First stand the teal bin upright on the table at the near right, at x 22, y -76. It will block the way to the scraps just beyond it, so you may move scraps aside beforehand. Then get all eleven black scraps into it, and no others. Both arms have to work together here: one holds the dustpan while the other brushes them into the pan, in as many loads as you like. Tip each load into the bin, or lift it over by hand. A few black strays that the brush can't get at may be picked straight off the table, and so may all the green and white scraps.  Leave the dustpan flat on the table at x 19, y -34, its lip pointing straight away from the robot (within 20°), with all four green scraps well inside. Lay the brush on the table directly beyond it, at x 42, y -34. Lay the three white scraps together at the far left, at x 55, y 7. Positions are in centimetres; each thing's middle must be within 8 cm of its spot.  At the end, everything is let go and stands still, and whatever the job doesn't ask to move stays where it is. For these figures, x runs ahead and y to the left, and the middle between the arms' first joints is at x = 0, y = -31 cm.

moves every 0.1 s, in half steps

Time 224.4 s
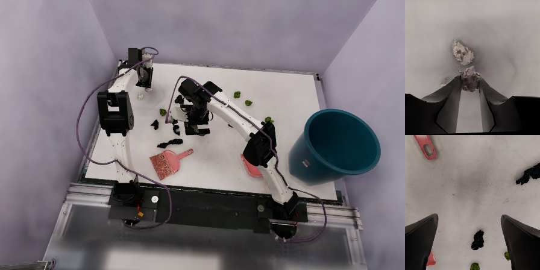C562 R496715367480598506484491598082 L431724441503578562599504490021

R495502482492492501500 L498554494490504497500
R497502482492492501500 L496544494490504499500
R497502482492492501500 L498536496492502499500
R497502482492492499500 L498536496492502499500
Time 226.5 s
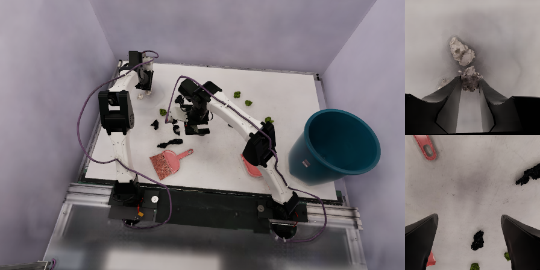C562 R495715367480598505484491598082 L430728440503580560599504489021

R488504473492488499500 L502512498498502498521
R481508465492486499500 L502510498498502498521
R461514445492478497500 L502510498498502498516
R446520430492472495500 L502508498
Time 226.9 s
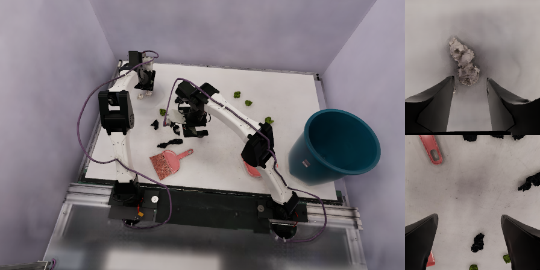C562 R492716363480598504479492597082 L430728440504580560599503489041

R449522434492472495500 L500508498
R446528432492472495500 L500502498
R451528434492474495500 L500496498
R449528434492474495500 L500492498
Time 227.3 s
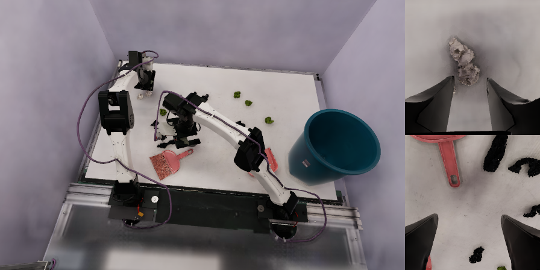C562 R484720354482598499466494594082 L430728440504580560599503489041

R447536434492476495500 L497470492496500504500
R448546430492478495500 L493450489496502506500
R467542442492486495500 L480430476499504518500
R479534462494492496500 L465414465502506528500
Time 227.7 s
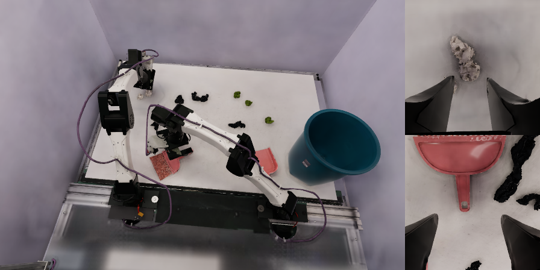C562 R476725345484599496457496590082 L430726439503581558599505487041

R490522481494496498500 L448406450505510540500
R499520488494498498500 L437394445510514547500
R503518492494500496500 L446410456509512539500
R505518492494500496500 L439416459511512543500
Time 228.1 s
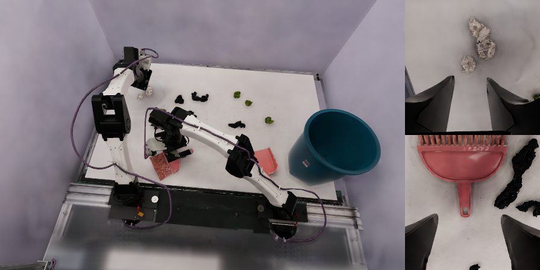C562 R475726344484599497456496589082 L424715433494579561596522480041

R505514492494500496500 L433426461512512545500
R505514492494500496500 L443444462509510539500
R505514492494500496500 L439428467513510543500
R505514492494500496500 L435412471518512547500
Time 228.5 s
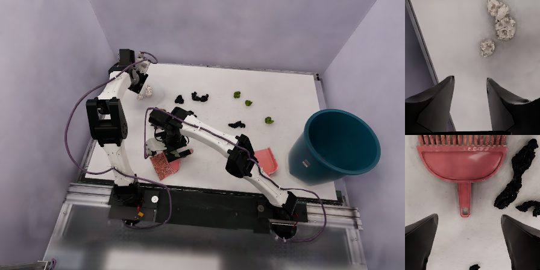C562 R475726344484599497456496589082 L416711427485577562589538474041

R505514492494500496500 L446420474517508539500
R507514491494500496500 L441414467515508543500
R507514491494500496500 L439412463516510547500
R505512492494500496500 L449430464511508541500
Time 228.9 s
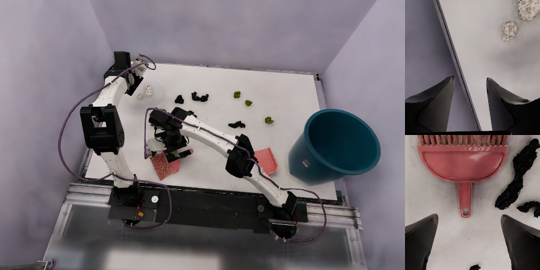C562 R475727344484599496455496589082 L409704421477571566579554470041

R505510492494500498500 L444426456512506545500
R504508494494500498500 L442420456512506547500
R504508494 L448432458511504541500
R504506494 L446426450510504545500
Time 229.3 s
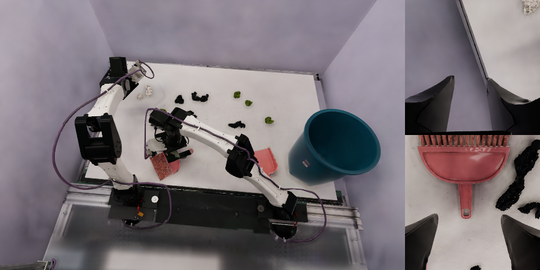C562 R475727343484599496455497589082 L403698414468565569566567467041

R504506494 L444424446510502549500
R504506494 L452434452508502544500
R504506494 L451432444506500546500
R504506494 L449430440506500548500
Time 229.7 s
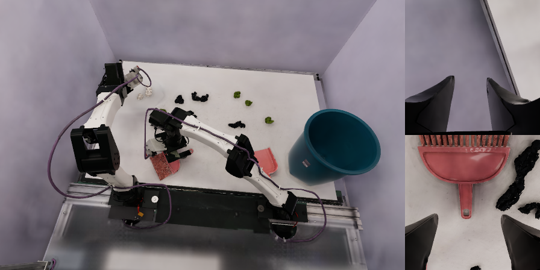C562 R475727343484599496455497589082 L397692406460558571551578465041

R504506494 L455442443503498542500
R504506494 L455440433502496546500
R504506494 L457438435502494546500
R504506494 L461450437501494542500
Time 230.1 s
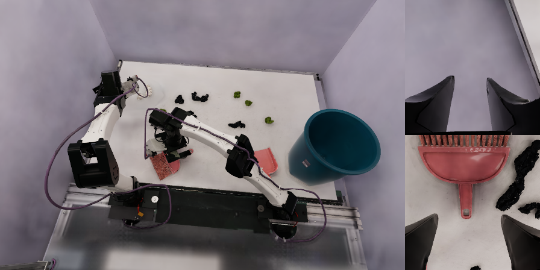C562 R475727343484599496455497589082 L392688397451551571535586463041

R504506494 L463452439499494540500
R504506496 L466452447501494536500
R506504496 L470460450501492532500
R506502498 L474464456500492528500
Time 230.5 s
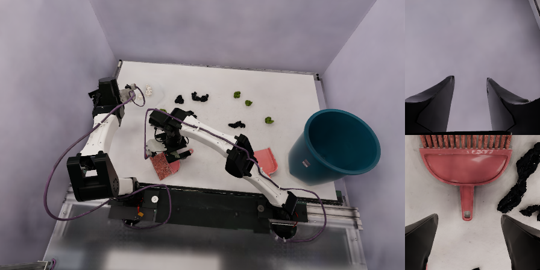C562 R475728343484599494455498589082 L388684389444545570522589461041

R506500498 L477466464502492524500
R506500498 L481470469502492520500
R506500500 L482474471503492518500
R506500500 L484474471503492516500
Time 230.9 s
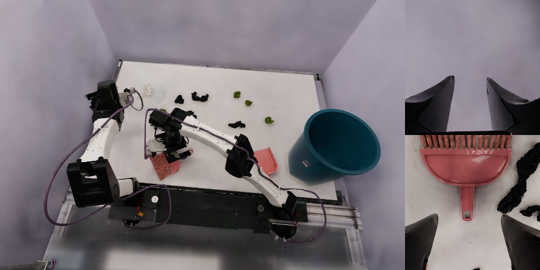C562 R475728343484599494455498589082 L387683386440541569515590459041

R506500500 L484476471503492516500
R506500500 L484476473503492514500
R506500500 L486476477505492512500
R506500500 L488480481505492510500
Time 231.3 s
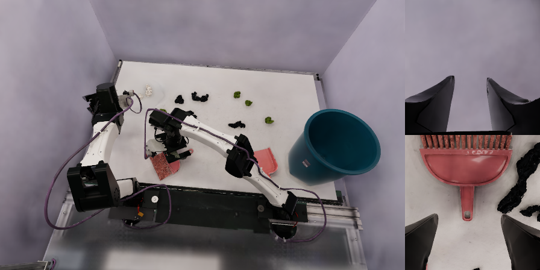C562 R475728343484599494455498589082 L385681384438539568512590458041

R506500500 L491482485505494508500
R506500500 L493484489506494506500
R506500500 L493484489506494506500
R506500500 L493484489506494504500
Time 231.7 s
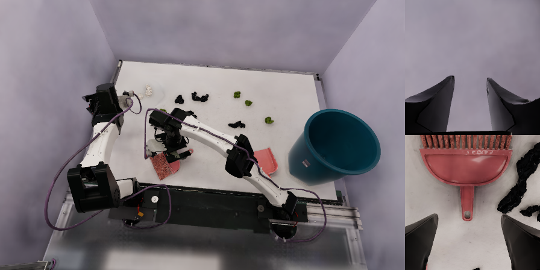C562 R475728343484599494455498589082 L385681383438539568510590458041

R506500500 L493484489506494504500
R506500500 L493484489506492504500
R506500500 L493486491506494504500
R506500500 L493486491506494504500
R506500500 L493486491506494504500
R506500500 L493486491504494504500
R506500500 L493486489504494504500
R504500500 L493488491504494504500
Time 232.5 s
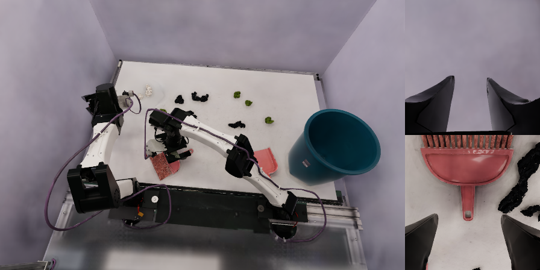C562 R475728342485599494455499589082 L385681383438538568510591459041

L495488490504494504500
L495490492504494504500
L495490492504494502500
L495492492504494502500
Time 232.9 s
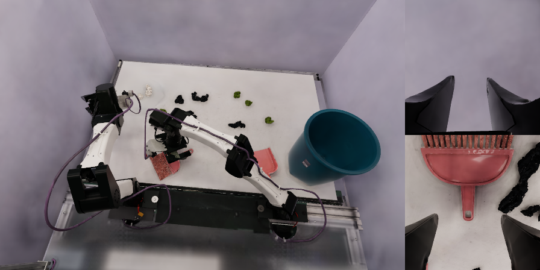C562 R475728342485599494455499589082 L385680383437537568510591459041

L495492492504496502500
L497492492504496502500
L497492492504496502500
L497490492504496502500
L498490494504496502500
L498490494504496502500
L496492494504496502500
L496492494504496502500
L498492494504496502500
L498492494
R502502500 L498492494
R504508500502500498500 L498492494
R506518500504502496500 L498492494
R500518504508502497500 L498492494
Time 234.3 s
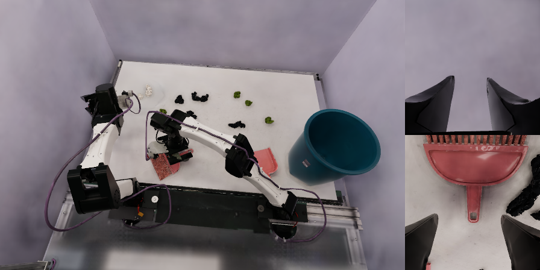C562 R478732341489599491456503589082 L384680383436537568510591460041

R498522506512502497500 L498494494
R495518508514502499500 L498496496
R491506513514504501500
R487498515514502503500
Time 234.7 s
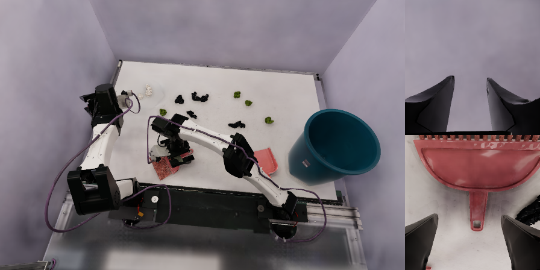C562 R480738341494599492456505590082 L384679382436536568510592461041

R483494513514502505500
R485498509514502503500
R487504507512502501500
R486504505512500499500
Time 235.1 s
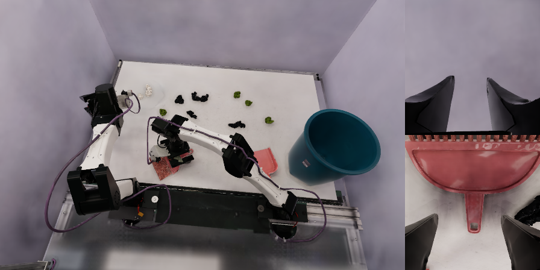C562 R480740342494600494457503590082 L384679382436535568510592461041

R486502505512500499500
R488504505510500499500
R488506505510502499500
R488506505508502501500
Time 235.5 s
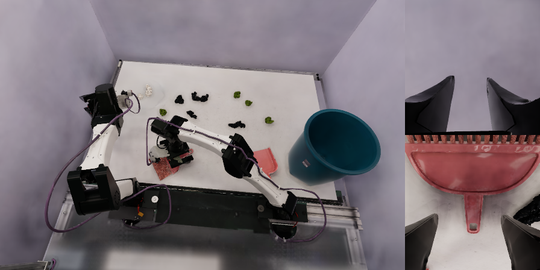C562 R479740342494600496457501590082 L384679382436536568510592461041

R490506505508502499500
R490506503508500499500
R492504503506500500500
R492504503506500500500
R492504503506500500500
R492504503506500500500
R492504503506500500500
R492504503506500500500
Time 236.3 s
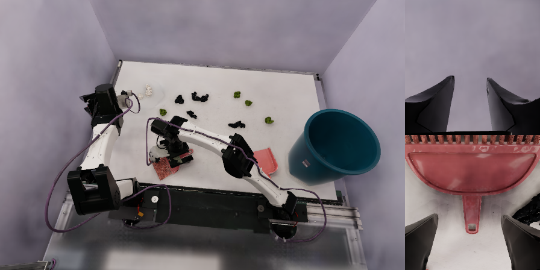C562 R479740343494600496457501590082 L384679382436536568510592461041

R492504503
R492504501
R494504502
R496500502
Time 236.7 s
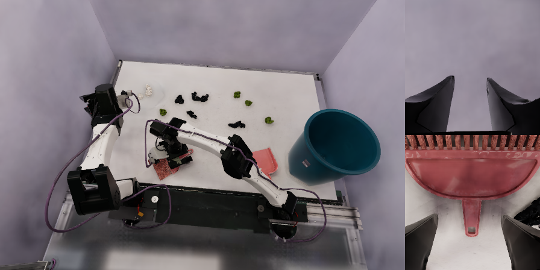C562 R479741342495600498456500590082 L384679382436536568510592461041

R496496504
R496494504
R496494504
R496494504
R496494504
R496494504
R496494504
R496492504502502502460
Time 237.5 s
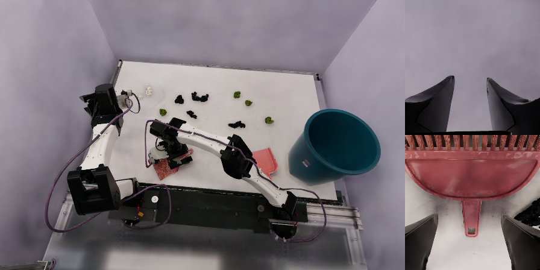C562 R479741343495600498456499590082 L384679382436536568510592461041

R496490504502502502460
R496488504500502502460
R496488502500500502460
R496486502500500502460
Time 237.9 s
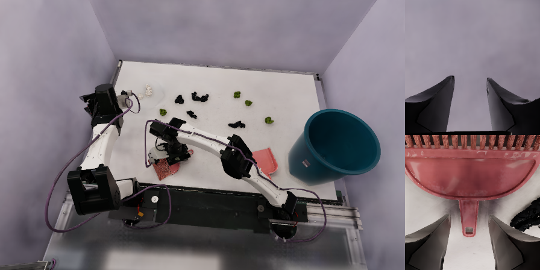C562 R479741343495600499457499590047 L384679382436536568510592461041

R496486502500500504460
R494486504
R494486504
R498486502
R498486502
R498486502
R498486502
R498486502
R498486502
R498486502
R498486502
R498486502
R498488502
R496488502
R496488502
R496488502
R498480502
R500472500
R504452498
R508430495
R516408495500504504490
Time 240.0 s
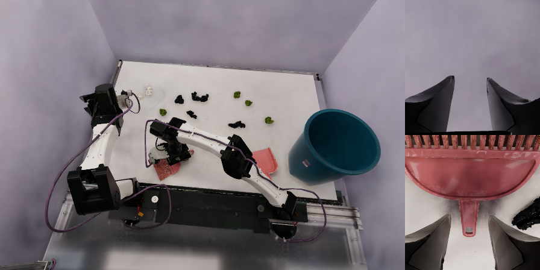C562 R480740342496600498457500590047 L384679382436535568510592461041

R518388497500506506490
R523388506495516510490
R525394512491526513490
R532414522483538515490
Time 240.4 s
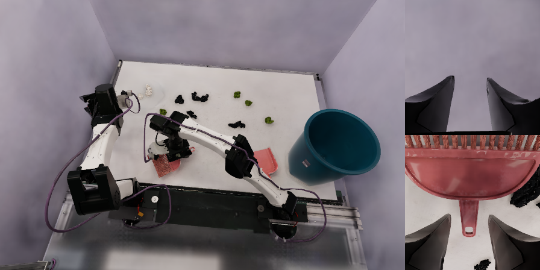C562 R481730343495600496462501592047 L384679382436535568510592461041

R538430529479546516490
R537440531477552516490
R530440528475552518490
R524438522476552522490
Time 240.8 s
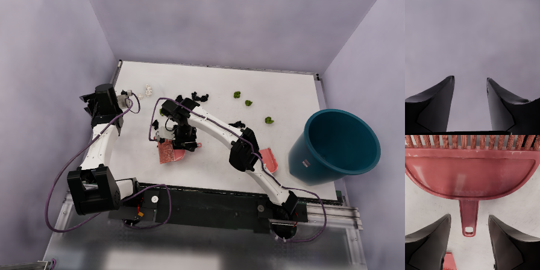C562 R487727349490599488486510598047 L384679382436536568510592461041

R520436520476552524490
R520436522478552524490 L504500502
R520440522476552522490 L506502504
R520448522476552520490 L529502512500508500500
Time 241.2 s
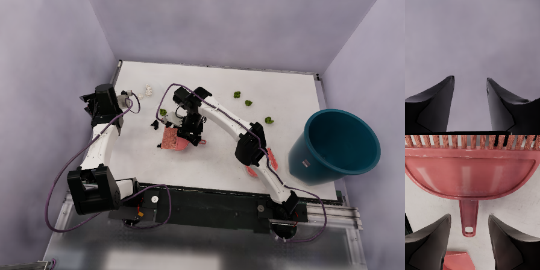C562 R490722354480596482510520597047 L384679382436536568510592461041

R518452523474552520490 L552502520500516500500
R516454521478548520490 L574502528502522500500
R511452517480542520490 L593502533502528500500
R509450515483538519490 L595498533504528500500
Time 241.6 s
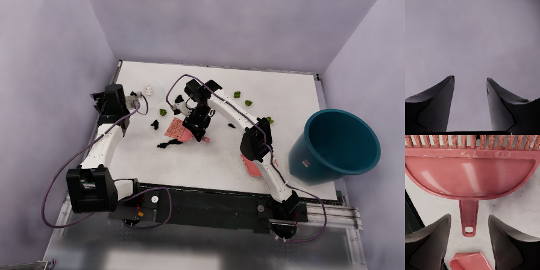C562 R494721358472593477532531589047 L395681387444537574505591459041

R505448516486534521490 L595496529506528500500
R505450516486534521490 L592494527506528500500
R507452517488534521490 L594496527506528500500
R501454514491526519490 L570494518506520500500
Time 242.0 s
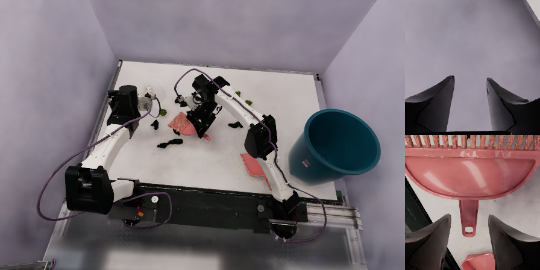C562 R496719361465591476545539580047 L409681391457536583499592460041

R501454514491526519490 L571496514506520500500
R499452516491526519490 L577500512504522500500
R505452518489530519490 L593504513502526500500
R505454516491526517490 L577502510502522500500
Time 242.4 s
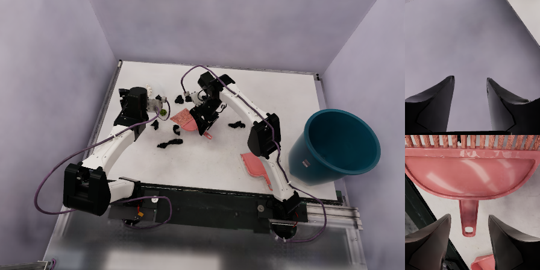C562 R497717364460588476554544572047 L421681394467535588494592461041

R507454517491526519490 L575504506502520500500
R505452518493526519490 L577508504502522500500
R505452518491530519490 L594510502500526500500
R503452516493524519490 L576508502500522500500
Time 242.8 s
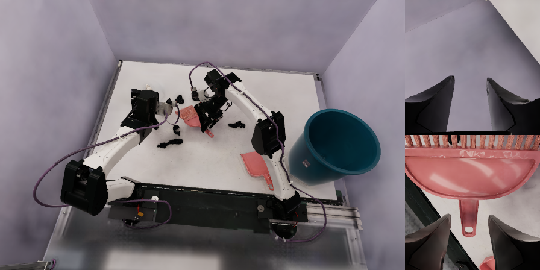C562 R499716367455586477562549561047 L433683394478535591490592462041

R501454516495522518490 L576508500500520500500
R499454514495520518490 L578508498500522500500
R499456510495520516490 L596512494500526500500
R499456510497516516490 L578510494500522500500
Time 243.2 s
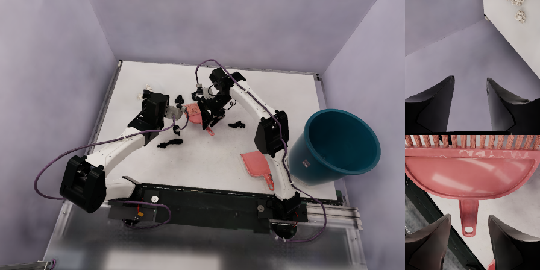C562 R500715369451584478567553552047 L445684394489536593485592463041

R499458508501510514490 L575512490500520502500
R496458506503508514490 L577514484500522502500
R496460502503506514490 L593518481498526502500
R496460502503504514490 L575514482498522502500
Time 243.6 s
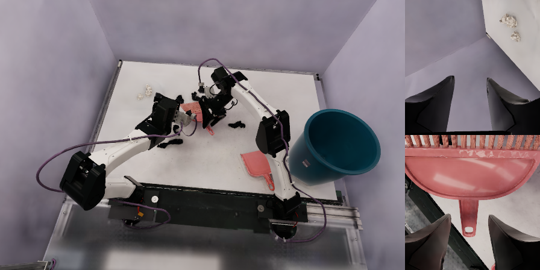C562 R500714370449583479568554549047 L458687392500537593479591464041

R496460502503502514490 L571514480498520502500
R496460504505502514490 L572514476500520502500
R494460502505502514490 L588520471498526502500
R494462502505500512490 L572518474498520502500
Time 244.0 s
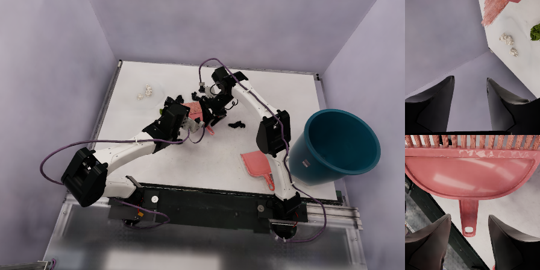C562 R500714371449583479569555548047 L469690389511538592474590465041

R494462502505500512490 L568518472498520502500
R496462502505500512490 L572516470498522502500
R496462502505500512490 L585520461498526502500
R496462502505500512490 L570518468498520502500
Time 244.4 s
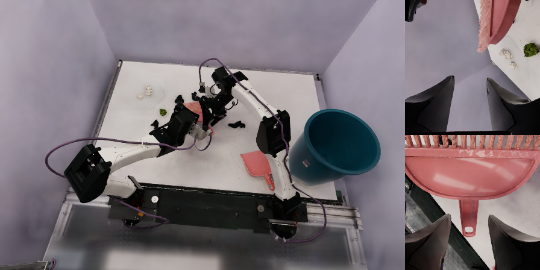C562 R500714371448583479569555548047 L480693384521540589469589467041

R496462502505500512490 L565520463498520504500
R496462502505500512490 L565522459498522504500
R496464502505500512490 L574526448498526504500
R496468502507500509490 L561522457498520504500
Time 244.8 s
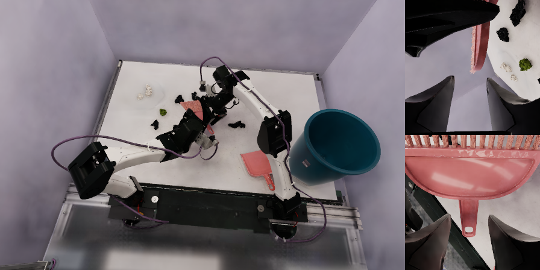C562 R500711371446582480567557548047 L490697378530542586463588470041

R496478500504500506490 L559522455498520504500
R496492500 L560520453498520506500
R496502500 L570524442498524506500
R496506500 L556522451498520506500
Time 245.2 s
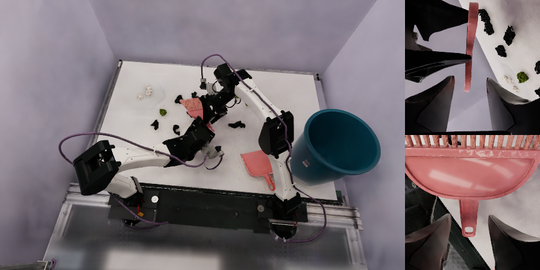C562 R500708371444581481566557549047 L499701371538544581457586473041

R496504500 L554524453498520506500
R496506500 L555524455498520504500
R496504500 L557524455498520504500
R496504500 L552524468498518504500
